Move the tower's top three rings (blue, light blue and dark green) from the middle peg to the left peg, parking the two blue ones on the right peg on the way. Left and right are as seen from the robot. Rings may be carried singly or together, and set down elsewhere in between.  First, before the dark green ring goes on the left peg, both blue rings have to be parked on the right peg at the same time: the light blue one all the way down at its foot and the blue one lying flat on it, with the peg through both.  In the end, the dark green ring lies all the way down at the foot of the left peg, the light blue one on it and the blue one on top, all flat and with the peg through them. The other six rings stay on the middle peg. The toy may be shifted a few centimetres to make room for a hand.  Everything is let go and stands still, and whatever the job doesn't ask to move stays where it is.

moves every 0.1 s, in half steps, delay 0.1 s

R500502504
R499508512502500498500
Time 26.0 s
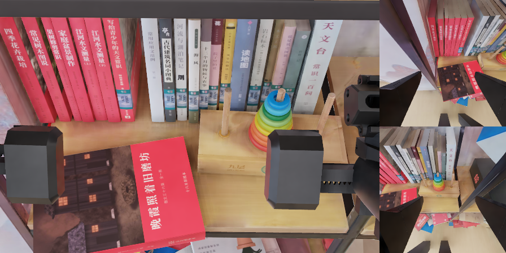C554 R537592316501565576600500499086 L449592316500566576600501498087

R496516526504500498500
R493524538508502499500
R490530547510502497500
R488536551512502497500
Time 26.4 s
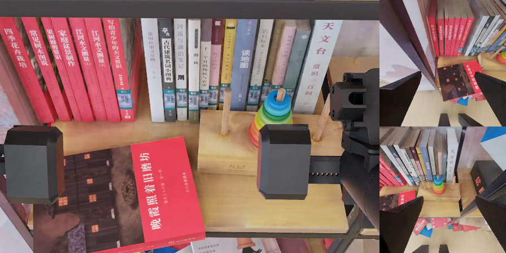C554 R536596322502562579600498499086 L449592316500566576600501498087

R483542553512504497500
R481548553514504497500
R478550550516504499500
R478554544516504499500
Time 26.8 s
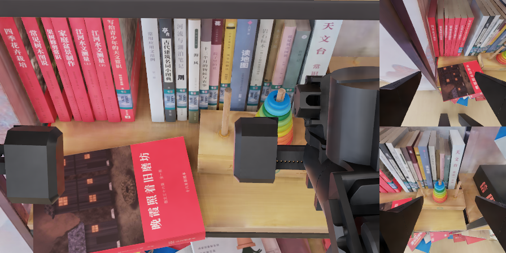C554 R532606333505554584600496497086 L449592316500566576600501498087

R477554536516504499500
R478554528516504499500
R476550520516502501500
R481546512514504501500
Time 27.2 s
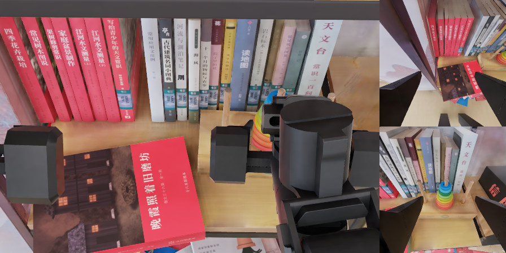C554 R527617339507544589600496494086 L449592316500566576600501498087

R481540506512502501500
R484532503512502501500
R488528499510502503500
R492520497508504503500
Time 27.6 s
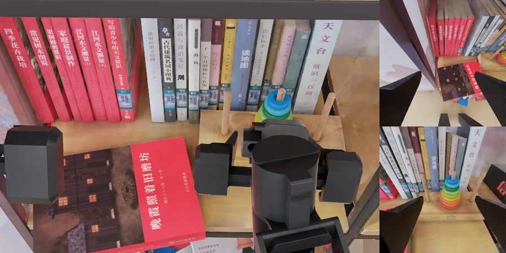C554 R524624339508537592600498492086 L449592316500566576600501498087

R496510498
R498504500
hold
hold
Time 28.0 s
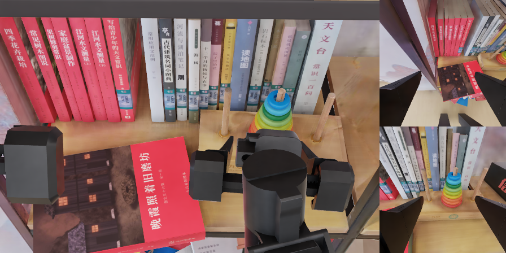C554 R523626339509536593600498491086 L449592316500566576600501498087

hold
hold
R505500512500500500460
R508500523500500500460
R512500527500500500472
